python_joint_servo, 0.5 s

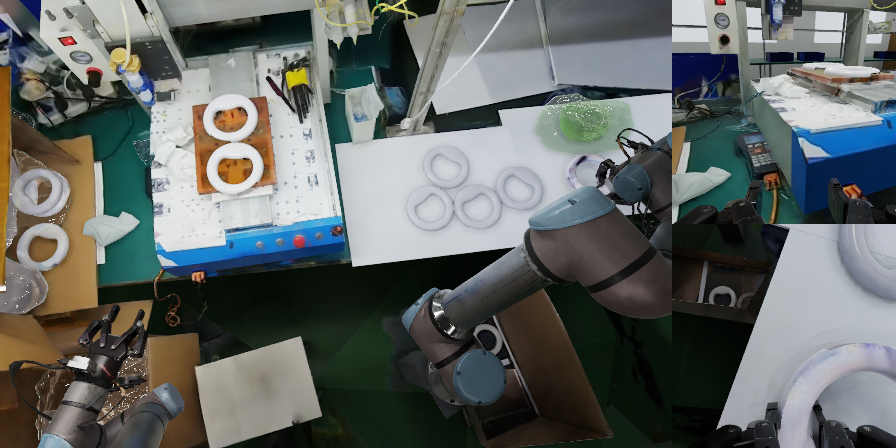R joints 6 -60 93 -122 -88 10, 211 -923 47, 2 2 -100, 100 -5 2, 29. L joints 96 -68 139 -222 -132 -160, 509 313 181, 72 -60 -36, -64 -77 0, 56. Camera 197 -60 1220, 24 -14 -96, -49 -87 0
right.servo_j([0.113, -1.046, 1.622, -2.126, -1.541, 0.174])
right.gripper.move(0.029)
left.servo_j([1.671, -1.195, 2.427, -3.876, -2.304, -2.785])
left.gripper.move(0.056)

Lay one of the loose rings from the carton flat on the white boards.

right.gripper.move(0.000)
left.servo_j([1.660, -1.008, 2.027, -3.481, -1.982, -2.883])
